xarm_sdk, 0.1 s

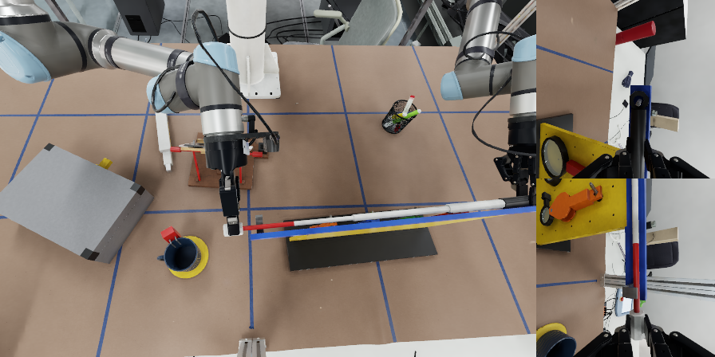R 733 -34 328, 85 6 -52, 52 3 86, 22. L 698 594 326, 86 4 -52, 52 4 86, 22. Camera 849 3 804, -41 7 -91, 6 100 5
right.set_servo_cartesian([733.2, -33.6, 328.3, 121.2, -0.2, 93.9])
right.set_gripper_position(215)
left.set_servo_cartesian([697.8, 593.8, 325.7, 121.1, 0.8, 93.1])
left.set_gripper_position(214)

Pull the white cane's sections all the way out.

right.set_servo_cartesian([730.8, -36.6, 328.0, 121.2, -0.1, 93.8])
right.set_gripper_position(440)
left.set_servo_cartesian([695.2, 594.2, 326.4, 121.1, 0.4, 93.1])
left.set_gripper_position(433)
